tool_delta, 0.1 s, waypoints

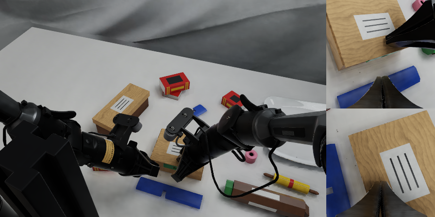R 46 558 376, -39 87 30, 60 0 80, 0. L -24 541 344, 67 71 23, 67 -45 -59, 0. Camera 616, 0 72 70, 100 0 0

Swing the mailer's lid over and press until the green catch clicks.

R507497490501501499500 L500500500500500499501
